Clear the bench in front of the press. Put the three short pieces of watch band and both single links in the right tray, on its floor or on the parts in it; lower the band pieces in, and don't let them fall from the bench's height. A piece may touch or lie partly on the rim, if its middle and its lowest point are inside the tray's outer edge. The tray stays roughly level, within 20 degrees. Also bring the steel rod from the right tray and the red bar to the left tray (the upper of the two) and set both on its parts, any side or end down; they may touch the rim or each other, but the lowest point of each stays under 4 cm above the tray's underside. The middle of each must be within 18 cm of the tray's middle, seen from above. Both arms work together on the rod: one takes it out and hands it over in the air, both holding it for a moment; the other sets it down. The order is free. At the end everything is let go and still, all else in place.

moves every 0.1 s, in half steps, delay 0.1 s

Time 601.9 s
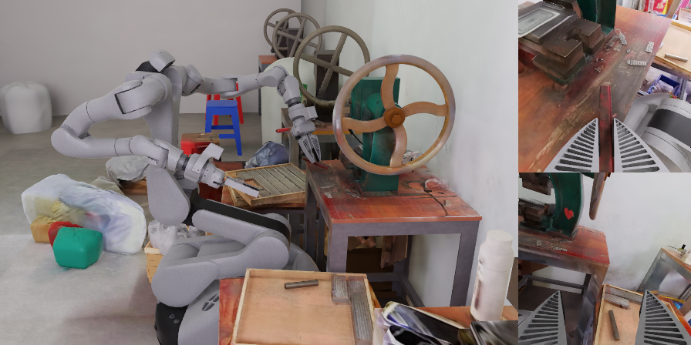C520 R496659628593535491503469405119e339622668 L557667735532581452415502447020e461594819

L494494579
L496498557
L496498557
L493494567
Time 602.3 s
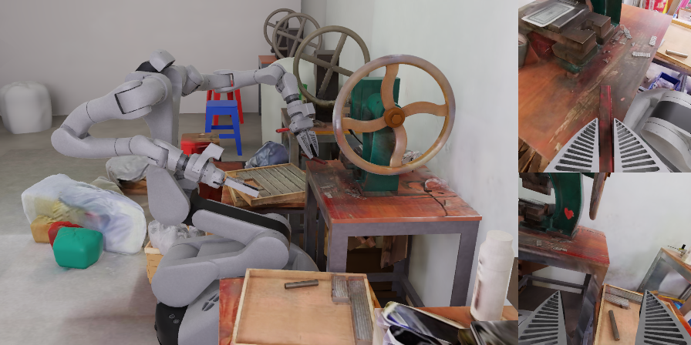C520 R496659628593535491503469405119e339622668 L556666746532581451415502447020e455588823

L492494581
L494498557500498502500e475496509
L494498557e477502506
L483516564
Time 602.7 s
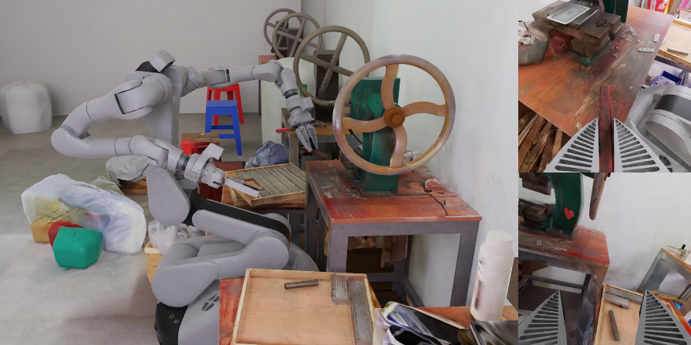C520 R496659628593535491503469405119e339622668 L556663759533581451415502447020e449584825

L486512580
L492502557
L492510555
L490518561e476514504
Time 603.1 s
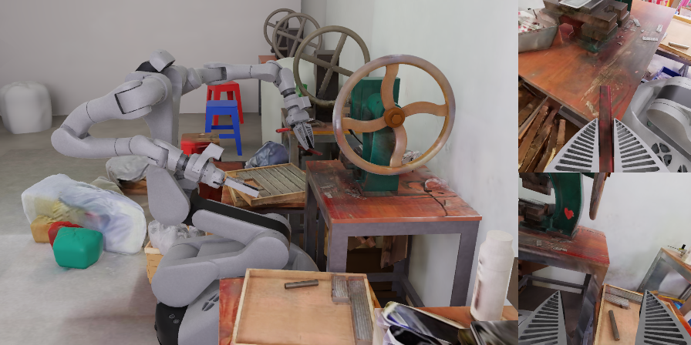C520 R496659628593535491503469405119e339622668 L554663770533581451416502446020e444581826

L478546577502498504500
L475546549501498506500
L474558545503498508500
L485552552e488538505
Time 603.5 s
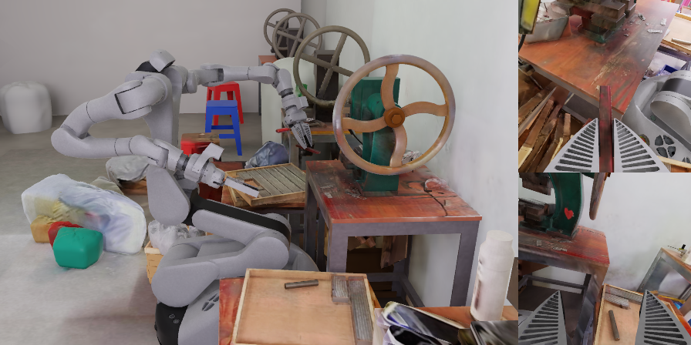C520 R496659628593535491503469405119e339622668 L553667781533581451416502446020e440583826

L484556558e487552507
L483548530
L485550528
L490556535
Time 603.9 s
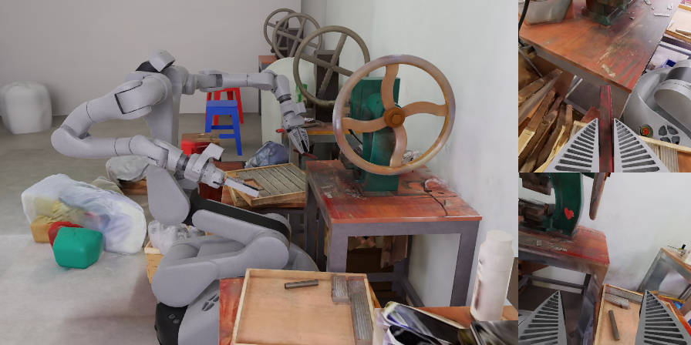C520 R496659628593535491503469405119e339622668 L551676790533581452416502445020e439590827

L486568540e494550501
L489546527e494544501
L492544519
L491554533
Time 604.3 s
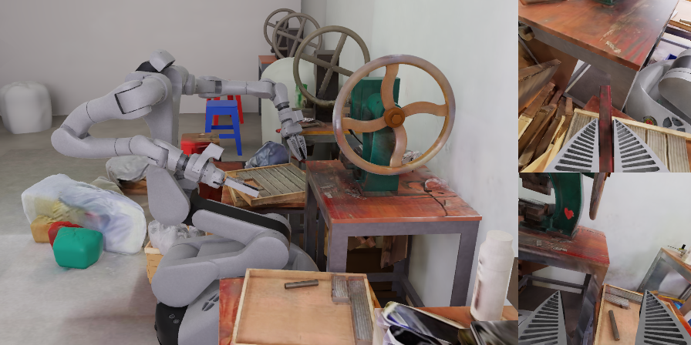C520 R496659628593535491503469405119e339622668 L549686797533581452416502445020e438597827

L488564539
L493540527
L495540525
L491554533
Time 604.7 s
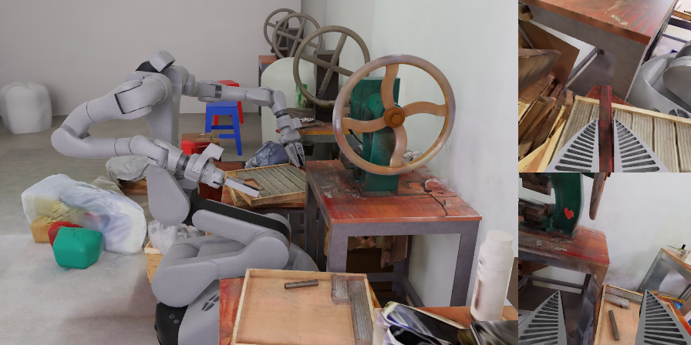C520 R496659628593535491503469405119e339622668 L547697803533581452416501445020e439601826

L490562537
L497538524
L498542516
L498558516
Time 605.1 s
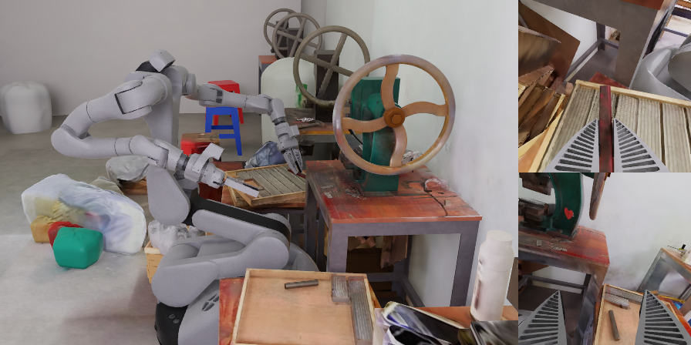C520 R496659628593535491503469405119e339622668 L546707808533581452416502445020e441607825

L496568517498498500500
L501540508
L502522502500500500517e517498494
L500518502502500500517e516492496
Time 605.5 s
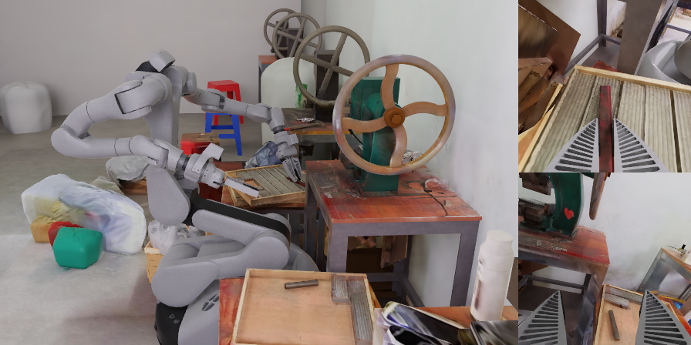C520 R496659628593535491503469405119e339622668 L545718810533581451417501445022e444612823

L507502509502500498512
L501500506
L498498502
L496498502
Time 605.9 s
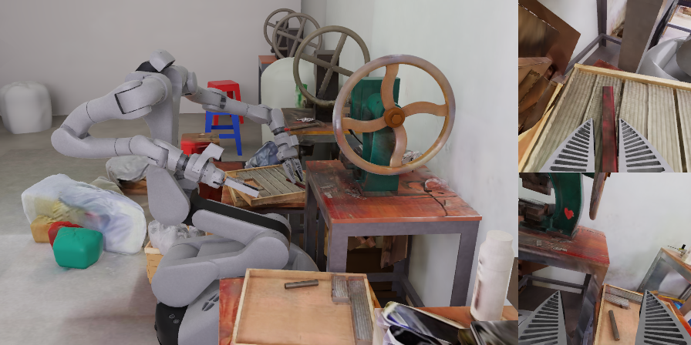C520 R496659628593535491503469405119e339622668 L546719811534581452417502445036e446611822

L496488502
L496478502
L494454503
L492436503e484448518
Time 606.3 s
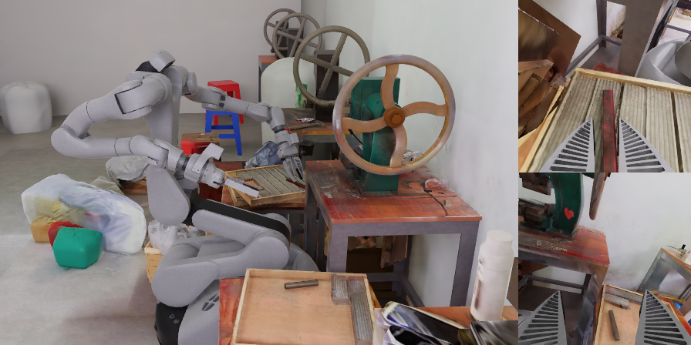C520 R496659628593535491503469405119e339622668 L546715810534581451417502445036e445609823

L490462505e491462511
L491494511
L494506505
L494506505
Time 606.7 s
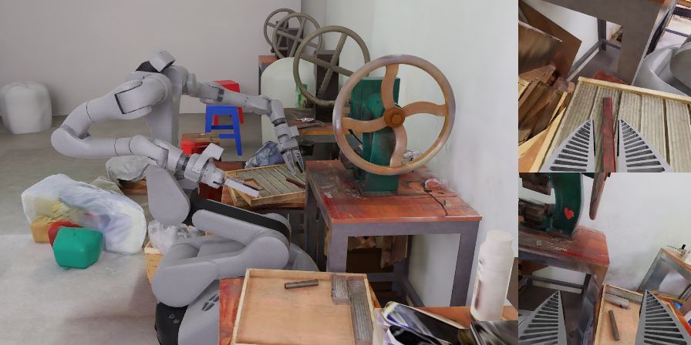C520 R496659628593535491503469405119e339622668 L546708810534581451416502445036e443603825

L494504505
L496504502
L496502502
hold
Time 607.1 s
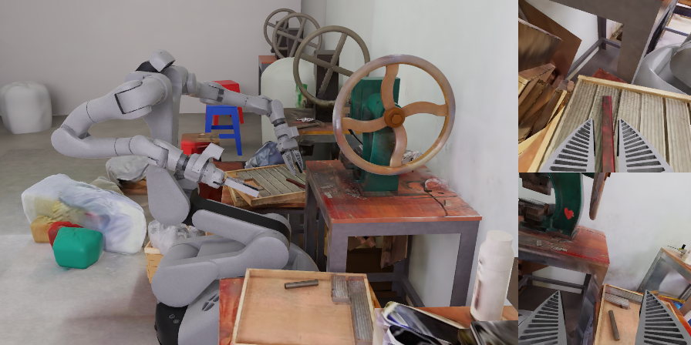C520 R496659628593535491503469405119e339622668 L545708811533581452417502445036e443603825

hold
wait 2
R500506504e500502496
R504522516504496502500e500510484
R507544529509490505500e502522464
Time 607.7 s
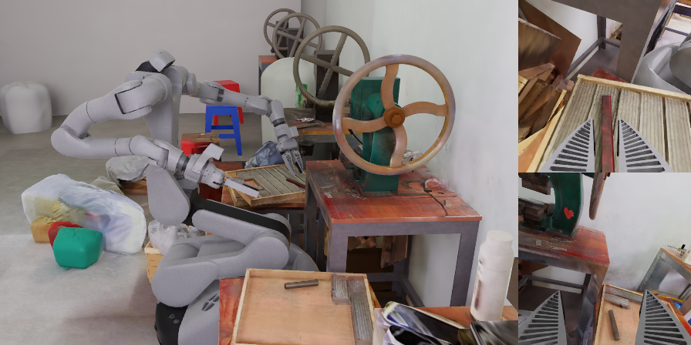C520 R496660629593536492503469405119e339623667 L545709811533581452416501445036e443603825

R510566539513488509500e506536445
R511586545513484513500e511542429
R510600541514482515500e517548414
R509608533514484517500e526548401
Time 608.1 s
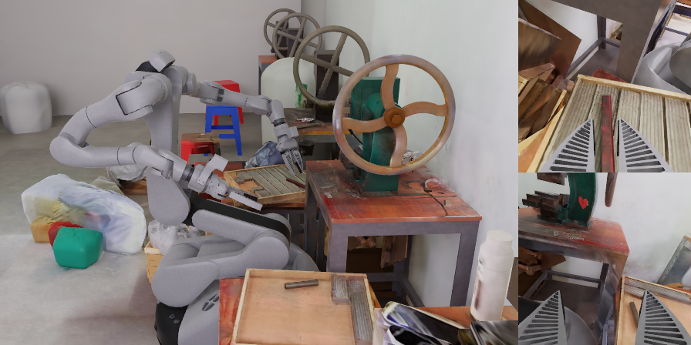C520 R497675637590542504514480403119e340629655 L545708811533581452416501445036e443603825

R508614515510484521500e537548392
R510616495506484523500e550546382
R515610470505488526500e562540379
R521598446503492526500e574530378
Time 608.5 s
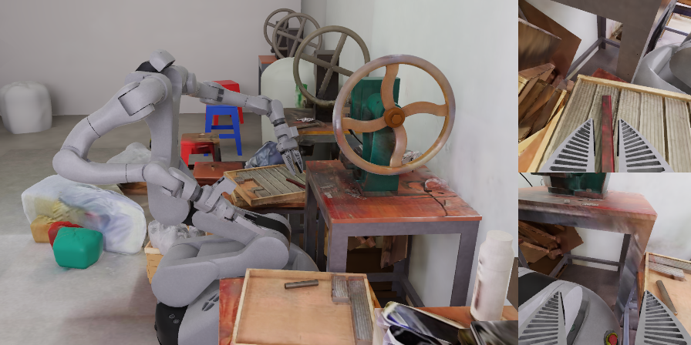C520 R498698639582555517526492404119e348637634 L545708811533581452416501445036e443603825

R526578423498496524500e580518379
R534556404496498523500e585504385
R543534391494502519500e587494392
R550510384494504517500e586484403
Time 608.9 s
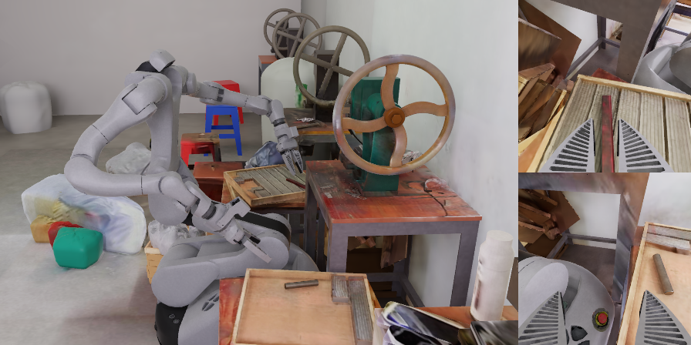C520 R503713624570568520528499404119e363640611 L545708811533581452416501445036e443603825

R551488388493506513500e584476415
R554472396495508511500e575470428
R547466411495508509500e566468441
R542460423494506505500e554470454
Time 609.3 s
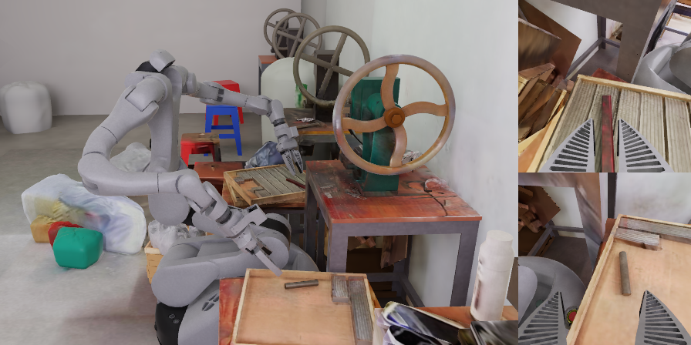C520 R512711603564575515524500403119e379636595 L545708811533581452416501445036e443603825

R533464446e539476468
R521476468498502502500e524484481
R509490487e511494493
R505496493
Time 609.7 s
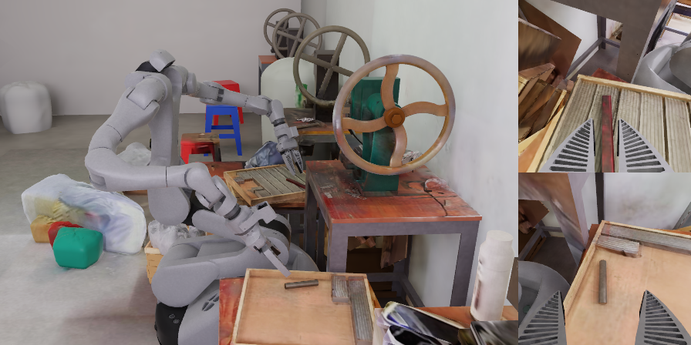C520 R517706594563577512521498402119e386632589 L545708811533581452416501445036e443603825

hold
hold
hold
hold
R508516503499500506479
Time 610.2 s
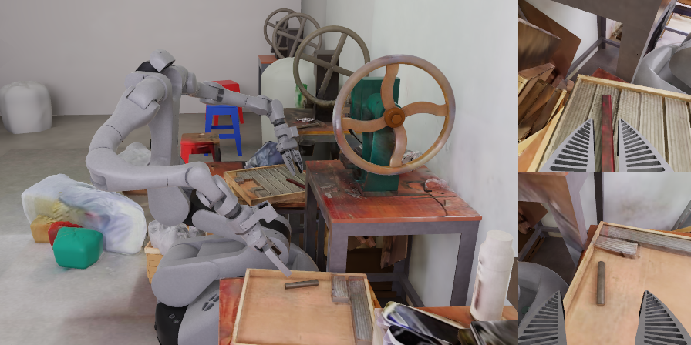C520 R518706594563577512521498402119e388632588 L545708811533581452416501445036e443603825

R517532506497500512479
R530528501495500515471
R538522498495502513480
R542516496495502511471
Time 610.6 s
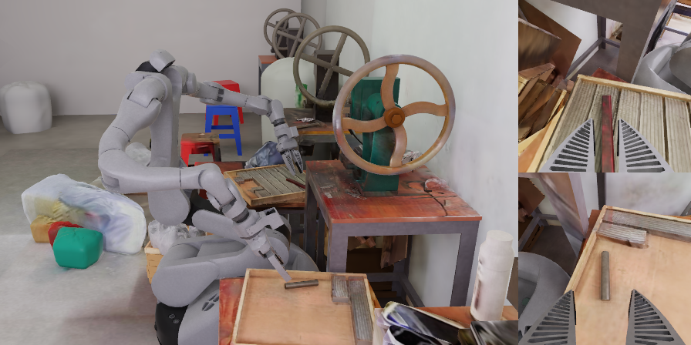C520 R519714596554583511521499402080e397633587 L545708811533581452416501445036e443603825

R540518500495500513480
R540518500495500513471
R544516499497502510480
R536518496498502504492e550498501
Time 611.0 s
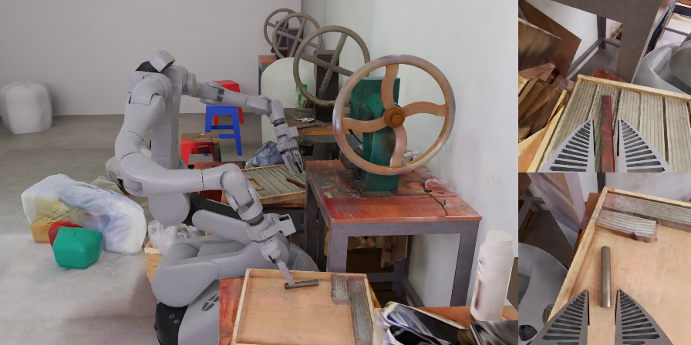C520 R523722597544589509522499402037e411635588 L545708811533581452416501445036e443603825

R524518498e519492494
R515512490
R508512495
R506506497500500500467
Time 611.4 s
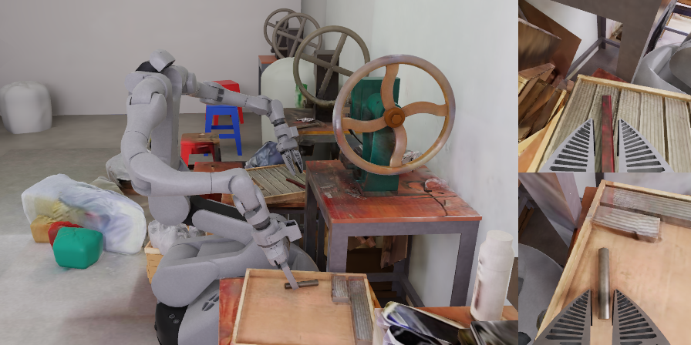C520 R526726597543590508521499402032e416635589 L545708811533581452416501445036e443603825

R506500501500500500467
R504498504500500498482
R502500502500500498481
R502500502500500498481
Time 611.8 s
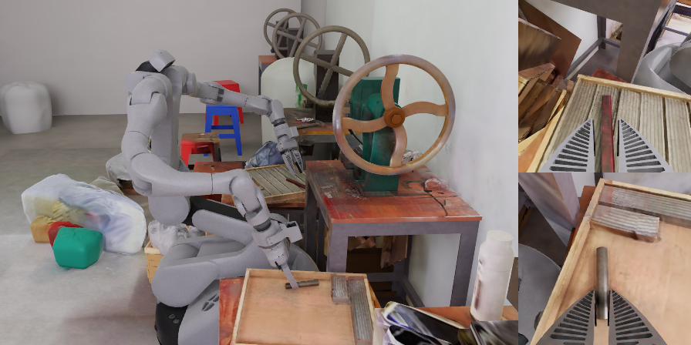C520 R527727597543590508521498402019e416636589 L545708811533581452416501445036e443603825

R502484502
R502470502
R498454500
R496442498e505464473
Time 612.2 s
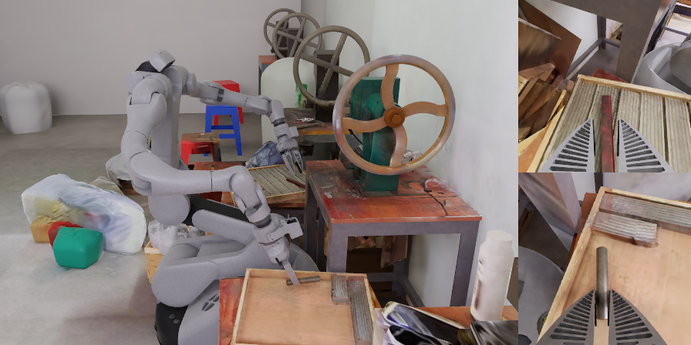C520 R527722597544590508521498402019e416635588 L545708811533581452416501445036e443603825

R496464498e504470477
R503484492
R504494500
R504496502
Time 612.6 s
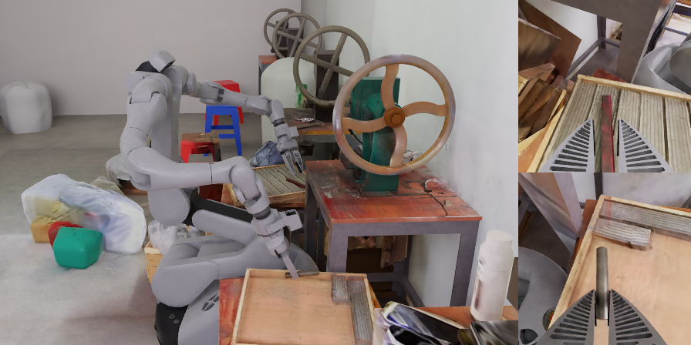C520 R526717597543590508521498402019e416631585 L545708811533581452416501445036e443603825

R504496502
R504496502
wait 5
R500496522500490500490 L495498470502504496500
R499492544500480500490 L490494441505508491500
R501488552498476498490 L474502428507512493500
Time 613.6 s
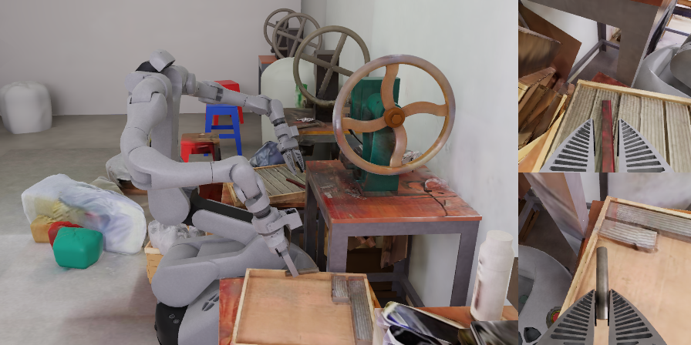C520 R526716601542590510526499403019e416630585 L546706807535580452416505446036e441602826

R505490528498486496490 L471512457504508500500
R505490530498486496490 L474510458504508498500e468516505
R500492542498482498490 L486496441505508491500e458522506
R500490556498478498490 L468514423504510496500
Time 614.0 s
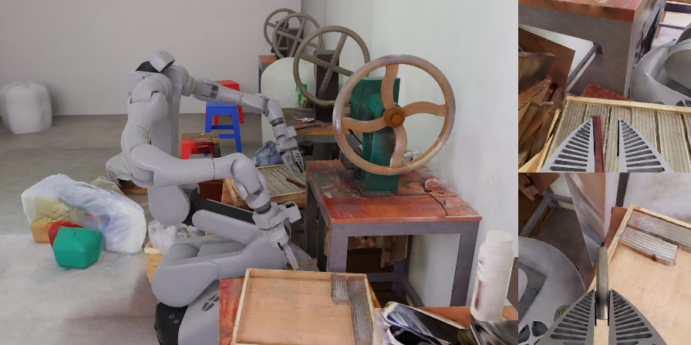C520 R526715609542589515538497407019e417628584 L545704797537580453413512452036e435599827

R503490528498486498490 L471516453502508500500
R503490530498486498490e507488493 L481506456504508496500e474524503
R502492540498480498490 L488496443507508491500e468528501
R505484552498476496490 L478500422503510492500
